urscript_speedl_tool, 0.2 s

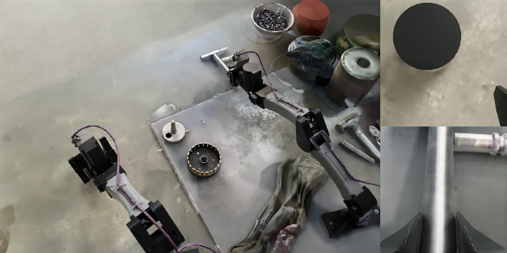R 178 1170 980, -40 26 88, 91 -2 42, 25. L -332 1084 502, -52 61 60, 76 1 65, 86. Camera 1219, 0 86 51, 100 0 0

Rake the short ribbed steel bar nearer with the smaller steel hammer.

speedl(in_tool([0.006, 0.001, -0.041, -0.03, -0.03, 0.07]), a=5) # right
rq_move(255) # right
speedl(in_tool([0.000, 0.000, 0.000, 0.00, 0.00, 0.00]), a=5) # left
rq_move(1) # left
